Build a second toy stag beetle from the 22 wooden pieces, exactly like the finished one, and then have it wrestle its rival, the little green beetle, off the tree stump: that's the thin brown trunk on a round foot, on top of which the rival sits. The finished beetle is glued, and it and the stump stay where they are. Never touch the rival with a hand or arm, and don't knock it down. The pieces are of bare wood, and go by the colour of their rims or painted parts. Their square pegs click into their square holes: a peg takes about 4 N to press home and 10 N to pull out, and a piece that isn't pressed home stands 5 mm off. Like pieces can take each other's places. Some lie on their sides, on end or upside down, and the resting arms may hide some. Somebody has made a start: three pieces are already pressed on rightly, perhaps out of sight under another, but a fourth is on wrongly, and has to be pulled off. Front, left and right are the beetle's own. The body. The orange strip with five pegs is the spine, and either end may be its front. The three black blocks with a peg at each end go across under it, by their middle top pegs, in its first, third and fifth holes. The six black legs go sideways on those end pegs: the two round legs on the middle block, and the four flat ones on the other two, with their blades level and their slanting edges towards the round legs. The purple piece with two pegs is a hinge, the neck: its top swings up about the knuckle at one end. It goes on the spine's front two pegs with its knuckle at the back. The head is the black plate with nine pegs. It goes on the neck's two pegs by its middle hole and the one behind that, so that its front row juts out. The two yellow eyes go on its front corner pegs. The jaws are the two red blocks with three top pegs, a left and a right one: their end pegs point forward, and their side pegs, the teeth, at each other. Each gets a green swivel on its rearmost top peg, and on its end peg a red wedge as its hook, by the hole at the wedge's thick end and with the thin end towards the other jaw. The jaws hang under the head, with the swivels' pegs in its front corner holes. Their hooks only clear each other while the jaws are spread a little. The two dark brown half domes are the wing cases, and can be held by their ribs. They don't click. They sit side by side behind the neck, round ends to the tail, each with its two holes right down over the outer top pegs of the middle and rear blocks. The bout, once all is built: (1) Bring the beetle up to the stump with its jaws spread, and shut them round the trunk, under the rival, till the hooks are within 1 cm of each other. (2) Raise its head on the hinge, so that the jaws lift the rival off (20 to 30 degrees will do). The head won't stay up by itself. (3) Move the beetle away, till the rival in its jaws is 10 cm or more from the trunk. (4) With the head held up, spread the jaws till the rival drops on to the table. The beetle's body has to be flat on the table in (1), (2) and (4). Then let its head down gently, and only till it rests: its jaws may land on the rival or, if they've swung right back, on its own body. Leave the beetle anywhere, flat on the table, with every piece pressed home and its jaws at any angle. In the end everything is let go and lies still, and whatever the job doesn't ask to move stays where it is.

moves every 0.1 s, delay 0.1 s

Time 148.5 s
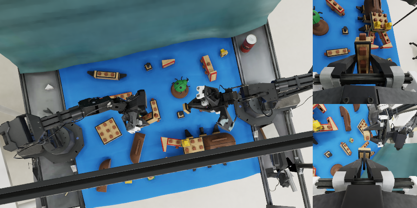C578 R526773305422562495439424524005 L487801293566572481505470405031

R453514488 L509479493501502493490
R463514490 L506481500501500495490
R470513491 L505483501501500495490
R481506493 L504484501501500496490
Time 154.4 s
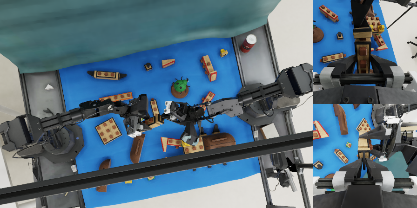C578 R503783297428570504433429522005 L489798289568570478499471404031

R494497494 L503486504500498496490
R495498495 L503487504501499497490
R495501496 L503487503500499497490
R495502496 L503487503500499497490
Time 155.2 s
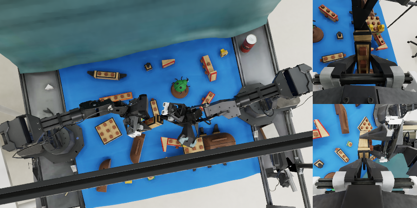C578 R502784297430572506431431521005 L489798289568570478499471404031

R495512499500501498495 L504485504501498496490
R496514498 L504485504500498496490
R495513498 L504485504500498496490
R495513496 L505484503500498495490
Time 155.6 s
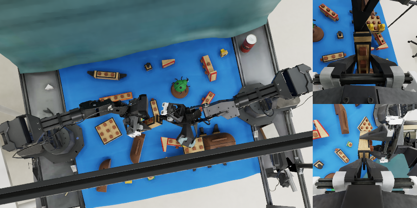C578 R501785297430572506431431521005 L489798289568570478499471404031

R495513496 L505485503500498496490
R495514495 L506482503500498495490
R495515496 L506483503500498495490
R496517496500501499495 L507481504500498494490
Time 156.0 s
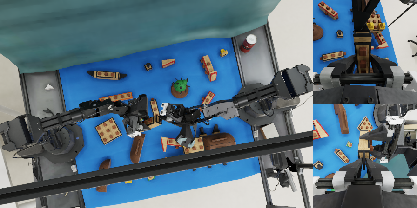C578 R501786296430571506431431521005 L488799289567571478499471404031

R500500500500500500495 L508481503500498494490
R500500500500500500495 L508481504501498494490
L509480504501498493490
R498501497 L507481503501499494490
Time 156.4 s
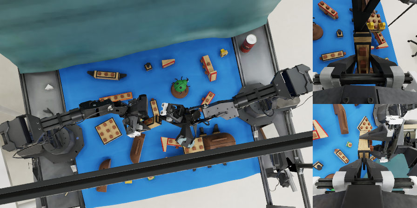C578 R501786296430571507432430522005 L488799289567571478500471404031

R499503498 L507482504500498494490
R499501498 L508481504501498494490
R499499498 L508480504501498494490
R500497500 L507480504501498494490
R499498499 L506481503501499494490
R499495498 L507481503500499494490
R499493498 L506483503500499495490
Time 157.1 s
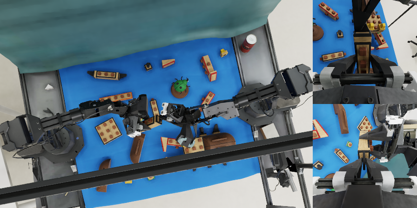C578 R501786297430571507431431522005 L489799289567571478500471404031

R499493499 L506483504500498495490
R500492499500499502495 L506483504501499495490
R500492499 L505482503501499495490
R501490499 L505483503501499496490
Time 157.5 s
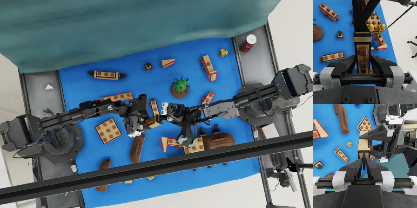C578 R501785297430571507431431522005 L489799289568570478500471404031

R501490500 L505484503501499496490
R501488500 L505485503501499496490
R502488500 L504486502500499496490
R503487499 L503486502501499496490
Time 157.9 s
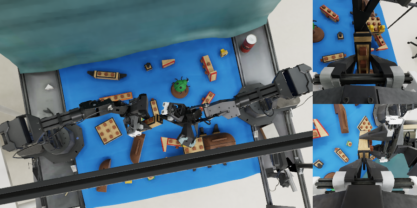C578 R502784297430571507431431521005 L489798290569570479500471404031

R503485500 L502487502501499497490
R500500500500500500495 L502487501501500497490
R500500500 L502487501
L501488500
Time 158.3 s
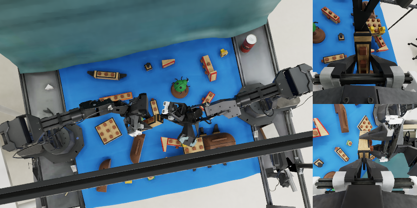C578 R502784297430572507431431521005 L490797290569569479500471404031

L501488500
L501494500500500499490
L500499501
L500498500
L500498500
R500499500500500500525 L500498499
R500500500500500500525 L499497499
R500499500500500500519 L500496500
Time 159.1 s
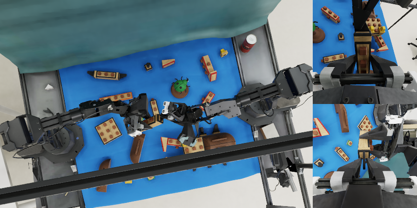C578 R502784298431572507431431521018 L490798290569569479500471404031

R499498499 L501494499
R499498499 L501493500
R499497500 L502494500
R498497499 L501494500
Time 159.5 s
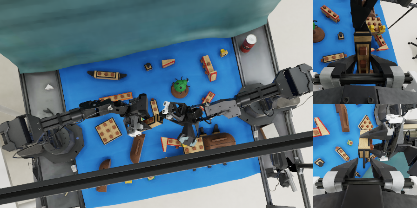C578 R503784298431572507430432521029 L489798290569570479500471404031

R499498498 L501495500
R499497499 L501495500
R498498499 L502494499
R499498499 L502494500
R499498500 L502494500
R498499500 L502494500
R499497500 L502494500
R499497500 L502494500
R505489499 L493499512498493503490
R511478498 L483507523495487508490
R523470498499500501500 L472513537492479512490
R530467498498500500500 L463517545491475514490
R544482501494503494500 L454521547490470515490
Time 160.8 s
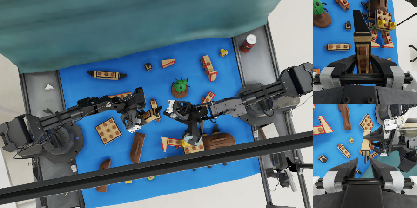C578 R508779298433573508429433521029 L482804297562577485520465408031

R555498506491506488500 L447525546490468516490
R563512507490507483500 L442526543490466517490
R566520507490507480500 L439526540490464517490
R563520504490505481500 L435526535490462517490
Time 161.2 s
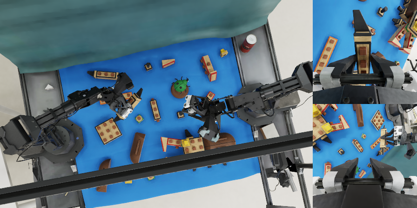C578 R528778300444583504422446531029 L463815312547588495562463431031

R557519503491505482500 L432525530490462517490
R548517501492504484500 L429524525491461517490
R542516499493503486500 L427524521492460517490
R534513499494502488500 L428522514493460516490
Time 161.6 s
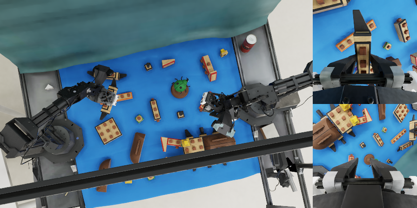C578 R548783301461592497415465539029 L440825321527596501593474474031

R528512499495502490500 L428520509493461516490
R515509499497501493500 L434518503494464515490
R506506499499501496500 L440516499496467514490
R500506500 L456519497497475511490
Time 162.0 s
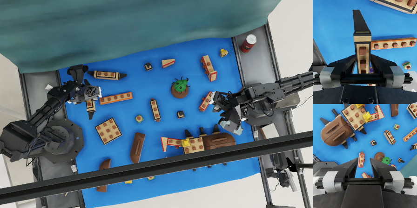C578 R557785300469595492412475541029 L414833323505600499596496527031

R499506500 L469522497498482508490
R498505500 L484524499499491504490
R498504500 L493524501500496501490
R498505500 L497515502
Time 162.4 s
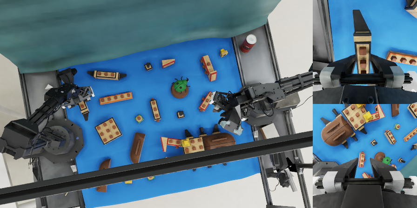C578 R557785300469595492412475541029 L407840322499600497592502540031

R498504500 L498507501
R499505500 L499502501
R498504500
R498505500
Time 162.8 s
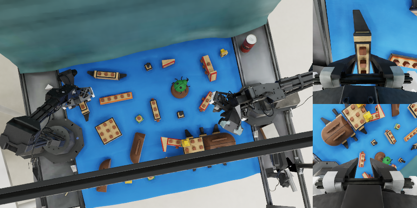C578 R557785300469595492412475541029 L406843322499600498591502540031

R498504500
R499505500
R499505500
R498505500
R498505500
R499505500
R498505500
R498505500
R498505500
R498504500
R498505500
R498505500
R498504500
R498506500
R498505500
R499505500
R498505500
R498505500
R498505500
R498505499
R498505500 L500503498
R498504500 L500506498501499500490
R498505500 L501505499
R498505499 L501506497
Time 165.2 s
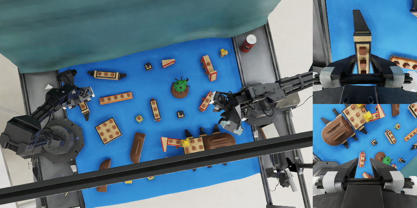C578 R557785300469595492412475541029 L406844322499600498591502542031

R498504500 L501508496501501500490
R498505500 L501506496
R498504500 L501505496
R498505500 L501506497
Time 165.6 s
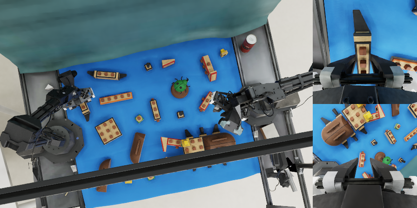C578 R557785300469595492412475541029 L406846322499600500591501542031

R499505499 L501506497
R498504500 L501507497
R498505500 L501507497
R498505500 L501507496
